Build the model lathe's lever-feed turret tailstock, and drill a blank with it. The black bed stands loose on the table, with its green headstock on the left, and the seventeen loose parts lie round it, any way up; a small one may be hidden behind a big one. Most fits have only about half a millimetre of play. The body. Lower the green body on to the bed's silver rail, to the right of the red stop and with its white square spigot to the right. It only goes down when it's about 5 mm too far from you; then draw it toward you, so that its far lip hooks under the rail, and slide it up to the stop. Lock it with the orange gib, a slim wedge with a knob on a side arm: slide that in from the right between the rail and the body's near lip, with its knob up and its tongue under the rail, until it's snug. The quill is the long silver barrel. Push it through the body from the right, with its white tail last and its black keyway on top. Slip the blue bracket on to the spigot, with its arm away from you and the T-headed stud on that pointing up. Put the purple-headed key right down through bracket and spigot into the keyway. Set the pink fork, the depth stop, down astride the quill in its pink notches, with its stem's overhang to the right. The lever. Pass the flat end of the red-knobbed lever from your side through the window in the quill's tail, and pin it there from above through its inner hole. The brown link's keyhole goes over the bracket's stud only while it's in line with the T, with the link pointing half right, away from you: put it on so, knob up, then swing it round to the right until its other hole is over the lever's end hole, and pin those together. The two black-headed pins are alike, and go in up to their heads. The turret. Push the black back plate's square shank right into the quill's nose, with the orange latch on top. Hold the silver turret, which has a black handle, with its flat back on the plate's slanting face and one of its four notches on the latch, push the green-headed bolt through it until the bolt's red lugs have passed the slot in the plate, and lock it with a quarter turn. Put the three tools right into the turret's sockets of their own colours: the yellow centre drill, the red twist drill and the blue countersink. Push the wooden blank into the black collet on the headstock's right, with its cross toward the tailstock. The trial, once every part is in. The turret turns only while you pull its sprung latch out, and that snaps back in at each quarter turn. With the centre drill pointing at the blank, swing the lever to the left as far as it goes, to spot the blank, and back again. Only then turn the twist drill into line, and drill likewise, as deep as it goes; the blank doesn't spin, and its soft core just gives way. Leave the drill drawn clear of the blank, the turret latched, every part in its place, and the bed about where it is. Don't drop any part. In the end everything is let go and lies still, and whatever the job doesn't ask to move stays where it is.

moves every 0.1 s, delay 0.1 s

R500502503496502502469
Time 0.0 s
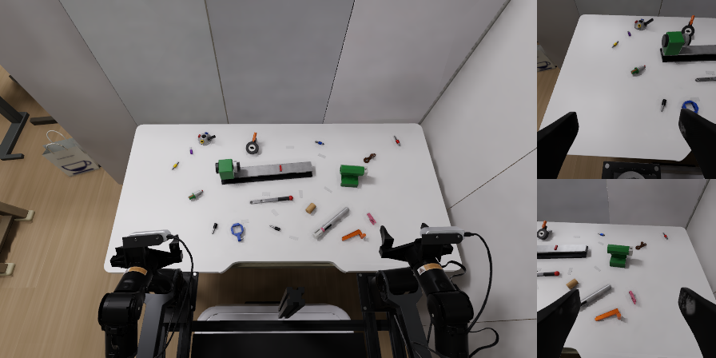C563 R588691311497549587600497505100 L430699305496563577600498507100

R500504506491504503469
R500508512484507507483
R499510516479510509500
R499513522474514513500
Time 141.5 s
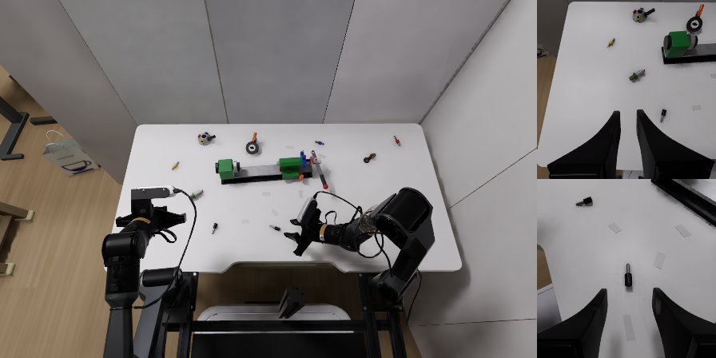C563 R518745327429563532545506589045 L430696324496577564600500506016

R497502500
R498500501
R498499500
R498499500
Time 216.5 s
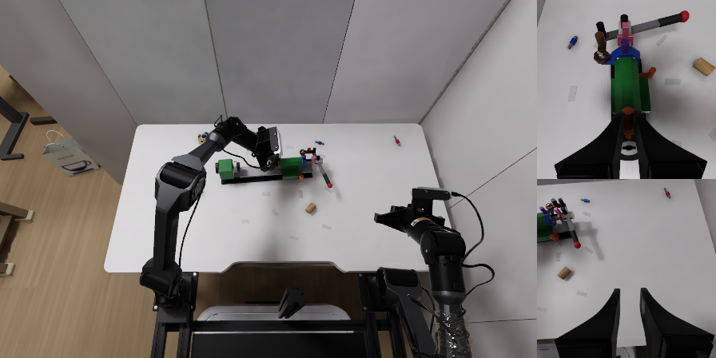C563 R589696325502577564600502495019 L511729385564576505507501400010

L503501500
L500500500
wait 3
L500500500500500500515
L500500500500500500515
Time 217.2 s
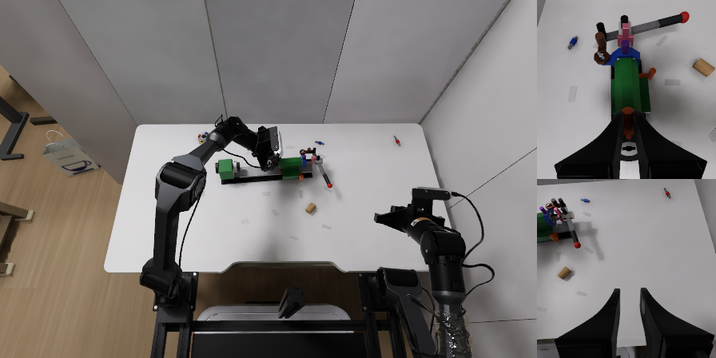C563 R589696325502577564600502495019 L512729385564577505507501400011

L500500500500500500512
hold
hold
hold
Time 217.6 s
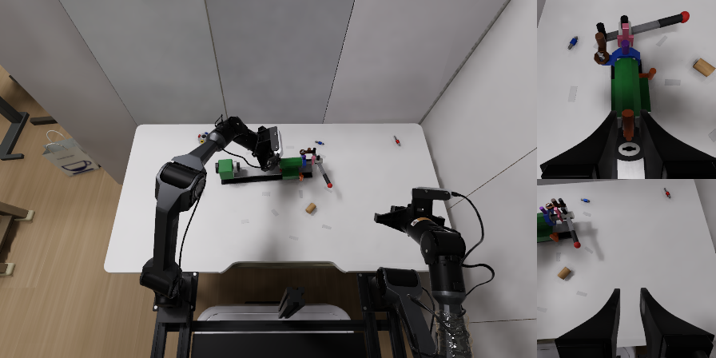C563 R589696325502577564600502495019 L512729385564577505507501400022

L494493500
L488486500
L480485498495493501500
L473485495490486502500
L468491491482477503500
L466498488478472504500
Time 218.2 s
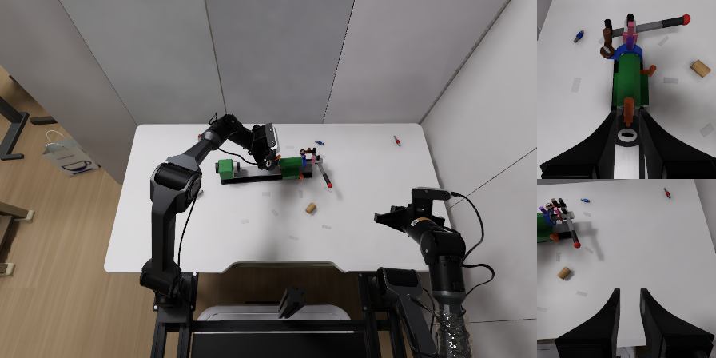C563 R589696325502577564600502495019 L507726385563577507516495401022

L465501487476468504526
L465502487476467504526
L465502489477465504514
L466501489478465503500
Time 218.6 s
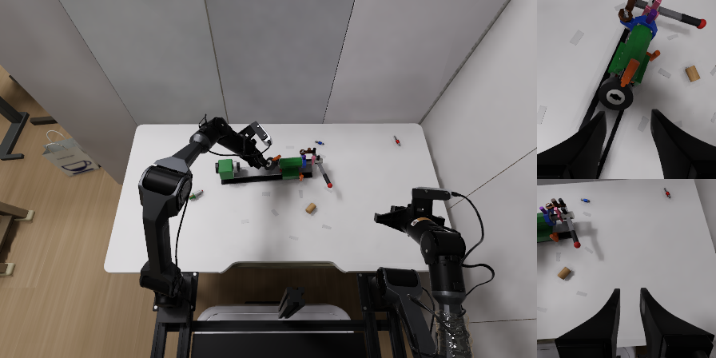C563 R589696325502577564600502495019 L497726380557582506549471418044

L465502490479464503500
L465502490480464503500
L465502490481463503500
L466503490481463503500
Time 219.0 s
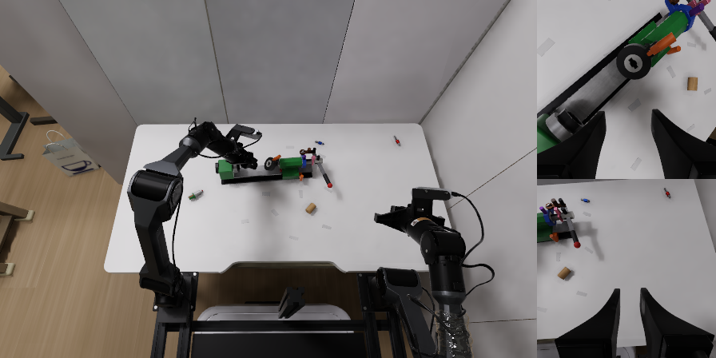C563 R589696325502577564600502495019 L486728376552585507577457452045

L466503490482463503500
L466503490483463502500
L466503490484462502500
L466503490484462502500
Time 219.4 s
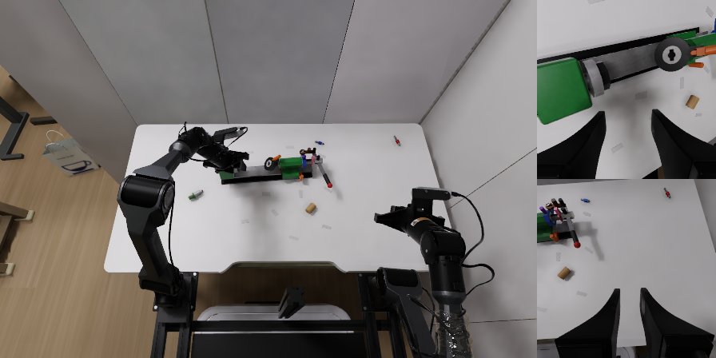C563 R589696325502577564600502495019 L476729372546589508589454497045

L466503490484462502500
L466503490485462501500
L466504490486461501500
L466504489486461501500
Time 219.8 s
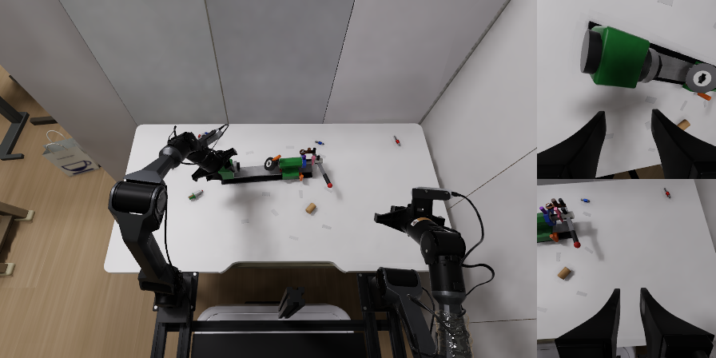C563 R589696325502577564600502495019 L467731369540591510581460543045

L466504489487461501500
L466504489487461501500
L466504489488460501500
L466505489489460501500
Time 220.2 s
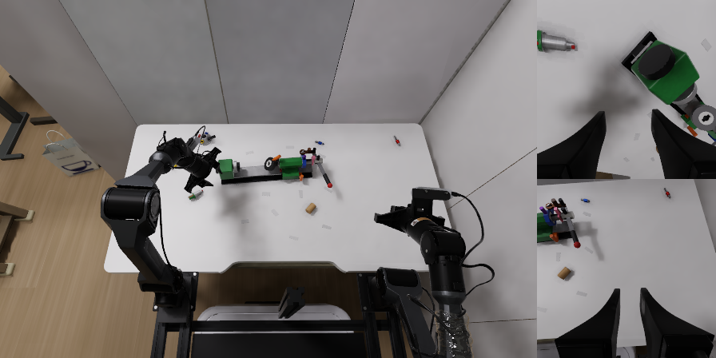C563 R589696325502577564600502495019 L458732366535593511558469575045

L467505489489460500500
L467505489490460500500
L467506489490460500500
L467506489490460500500
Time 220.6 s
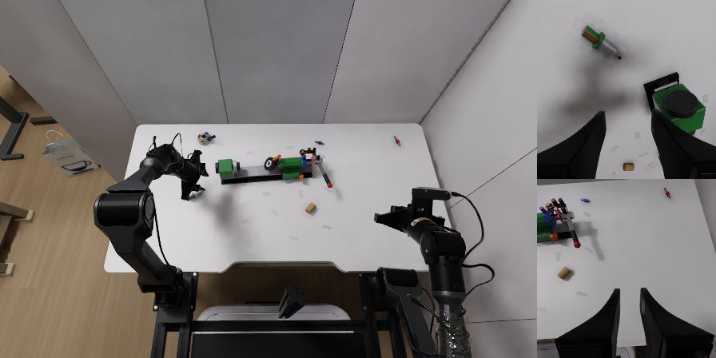C563 R589696325502577564600502495019 L448734363529595513519481596045

L467507488491460499500
L468507488492460499500
L471508489493463500500
L474508490494467500500
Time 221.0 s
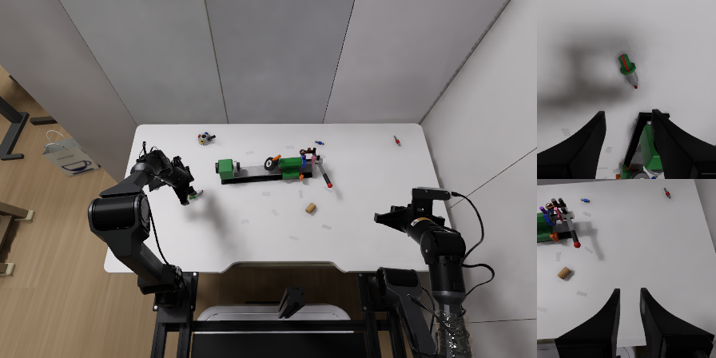C563 R589696325502577564600502495019 L437737359523596515469493595045

L480511492496476500500
L485515493497482500500
L490515495498490501500
L494516495498495500500
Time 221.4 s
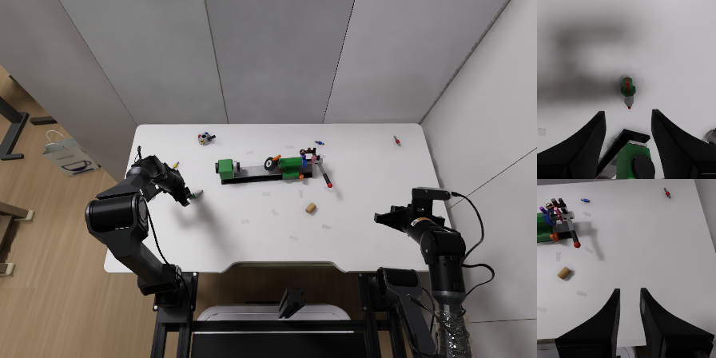C563 R589696325502577564600502495019 L432740357519597516446497584045

L497512495
L498508495
L499505496
L499504496
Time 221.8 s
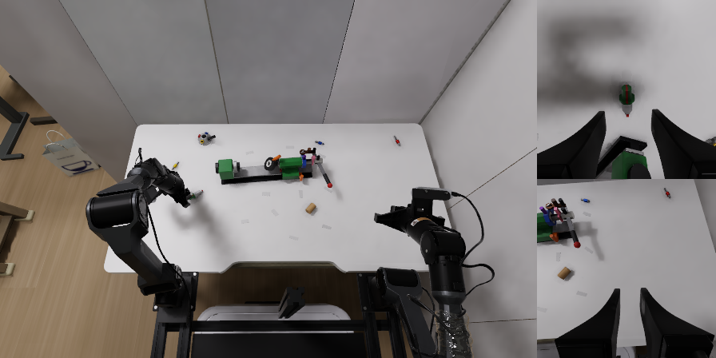C563 R589696325502577564600502495019 L431743357518597516443497582045

L499503496
L499501497
hold
hold
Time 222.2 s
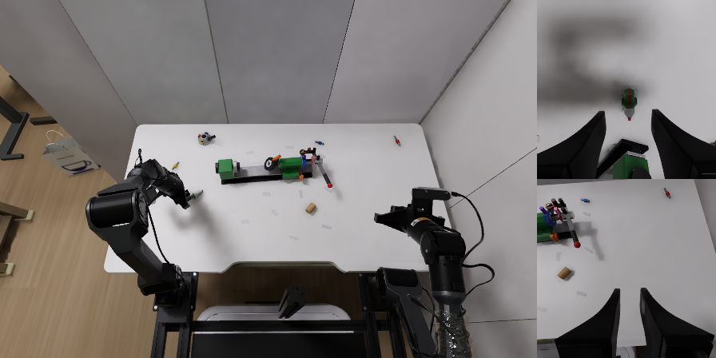C563 R589696325502577564600502495019 L431744356519597515442498582045

hold
hold
L500504501500500500484
L501507502500500500484
L502514503500500500489
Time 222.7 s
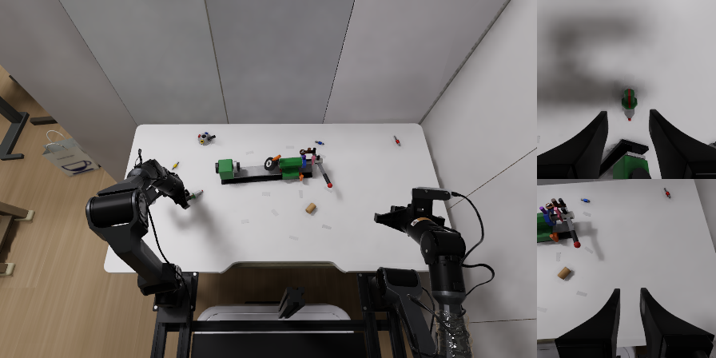C563 R589696325502577564600502495019 L431744356519597515442498582040

L502519504
L503522505
L504522505
L505519504
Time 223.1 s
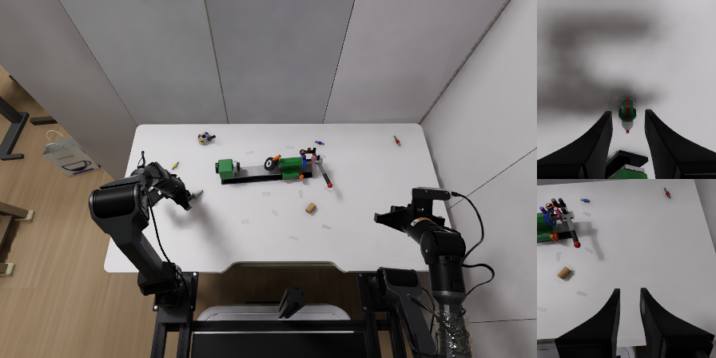C563 R589696325502577564600502495019 L431750357519597515441499581032

L505515503
L504511502
L504508502
L503504501
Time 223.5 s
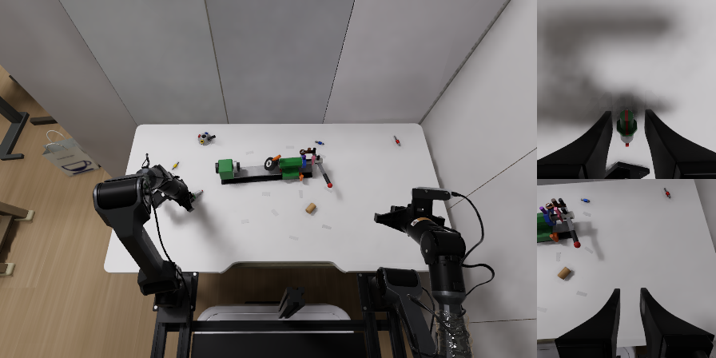C563 R589696325502577564600502495019 L431755358518597515441498581032

L503502501
L502501500
L502501500
L502501500
L502501500
L502500500
hold
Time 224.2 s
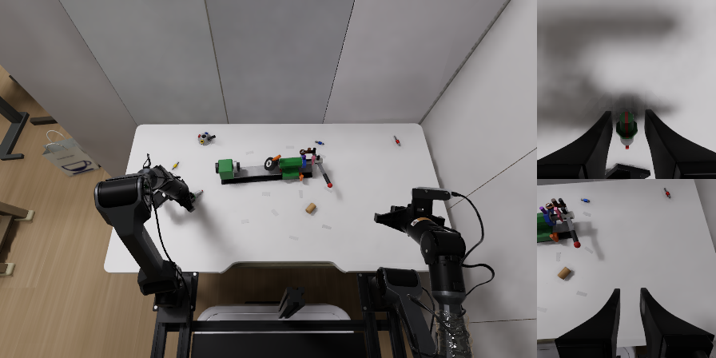C563 R589696325502577564600502495019 L432756358518597515442498581032

hold
hold
hold
L500500500500500500468
L500500500500500500468
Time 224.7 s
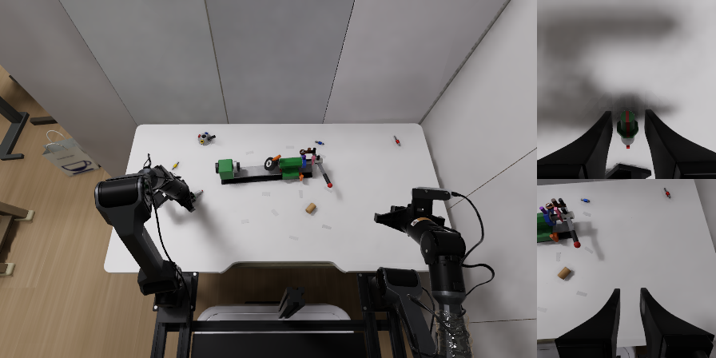C563 R589696325502577564600502495019 L432756358519597515442498581032

L500500500500500500482
L500500500500500500488
L500500500500500500488
L500500500500500500488
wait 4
R491500505499496502531 L501491500500501500490
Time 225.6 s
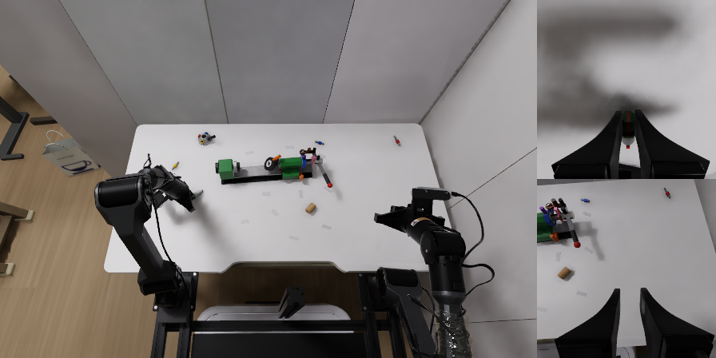C563 R589696325502577564600502495019 L432756358519597515442498581012

R482500509499492504531 L502482500501502499490
R467499517497487508517 L514474502503511499490
R456497524496484511500 L525468503506520498490
R442495531495482514500 L539466505510530497490
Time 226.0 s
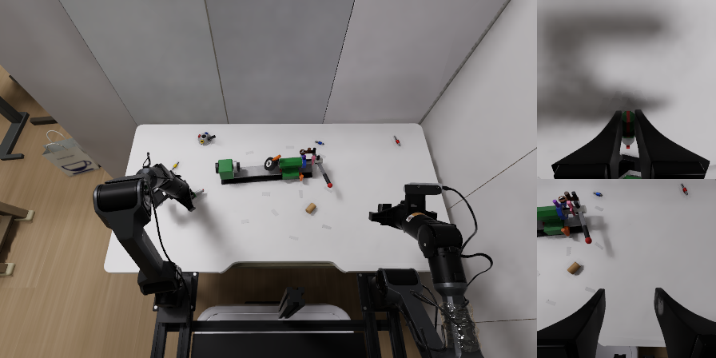C563 R584698327495579561600505502049 L433753358520597515444498583012

R433495536493481516500 L546464506512536496490
R428495539493482517500 L551464507514538495490
R426495539493484517500 L553465507515539495490
R425495539495487516500 L553466507516539494490
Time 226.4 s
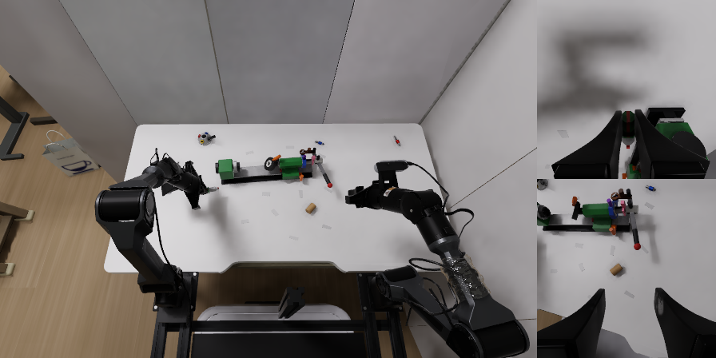C563 R561698339467582547594524523049 L449742359531594517483488598012

R425496538496489516500 L554466507517539493490
R433497534497492514500 L554465507518538493490
R440496530499494512500 L554465507519538492490
R453498524500496509500 L554465506520537492490
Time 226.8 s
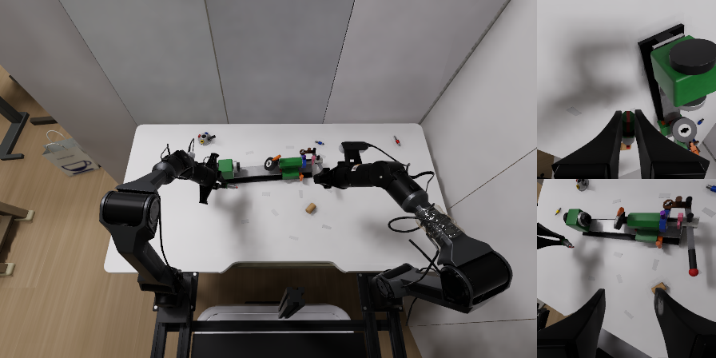C563 R538700351450579535586541530049 L467734362544588516524472593012

R462500519500497507500 L554465506521537491490
R474502513501498505500 L554467505522536490490
R482502508502499503500 L554468505522536490490
R489499504 L554470504522535489490
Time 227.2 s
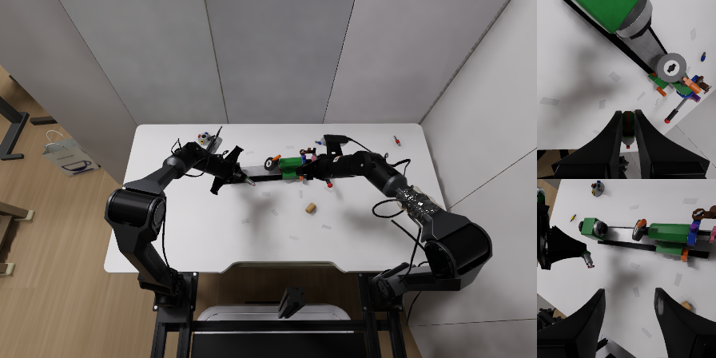C563 R527703357444576533582547531049 L484724364558580514554449567012

R493497502 L555469504523534489490
R495496500 L555469504524533488490
R496496499 L554469504525532487490
R496496499 L548471503524529487490
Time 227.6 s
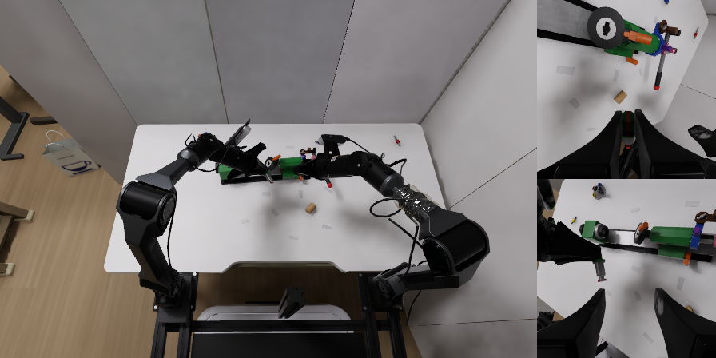C563 R526703358444575534582547531049 L500717366569571509566432533012

R496496499 L543473502522525488490
R497496499 L534477502518520490490
R498497500 L528480502515516491490
R499497500 L520485501510511493490
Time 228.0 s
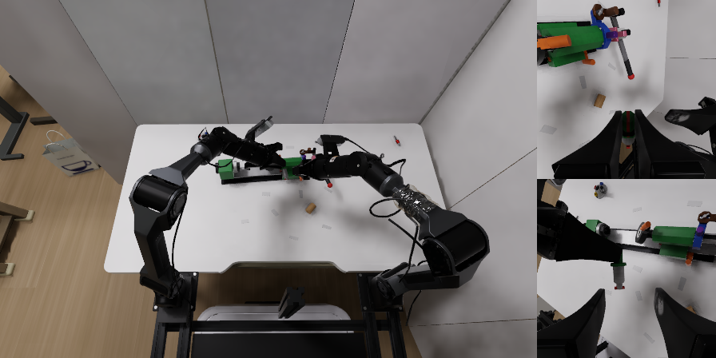C563 R525703358443575534582548532049 L514710367579561503561421496012

R499497500 L514487500508508495490
R500498500 L508490500505505496490
L505491500503503497490
L503492500501501498490
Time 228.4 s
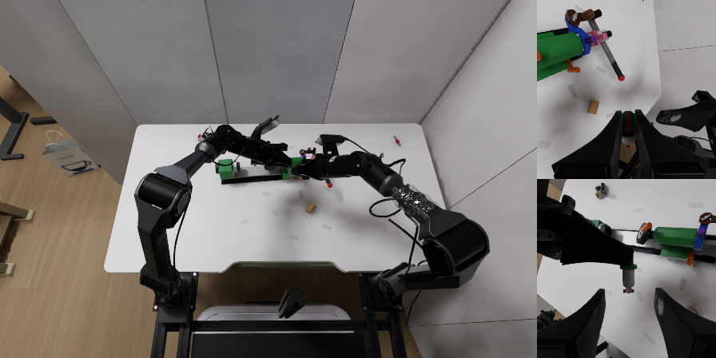C563 R525703358443575534582548533049 L519708367582557501557419483012

L503492500
L503492500
L502492501
L502494500
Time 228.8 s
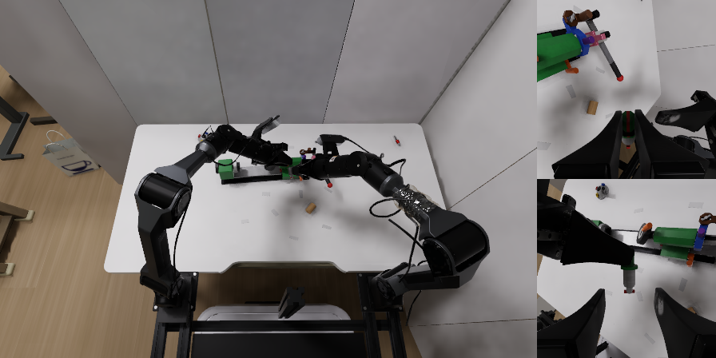C563 R525702358443575534582548533049 L519708368582557501556419483012

L501496500
L500497500
hold
hold
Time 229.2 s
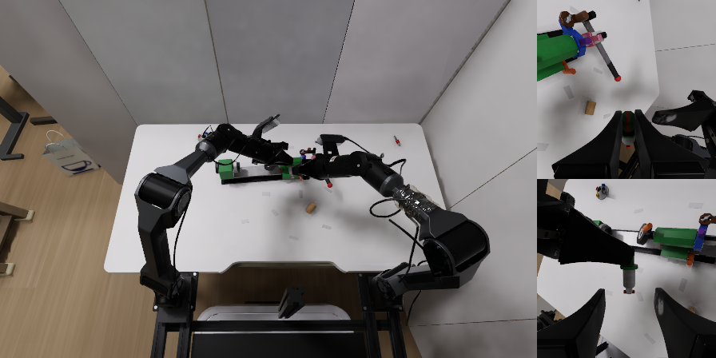C563 R525702358443575534582548533049 L520707368583556500555419482012

hold
R498502501499500500478
R497505502499500500478
R494509504500500500489
R490514506
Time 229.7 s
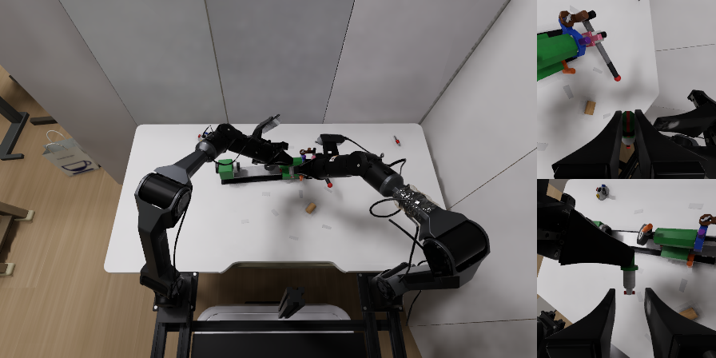C563 R525702358443574534582548533028 L520707367583556500555419482012

R489516506
R489518506
R490516505
R491514504
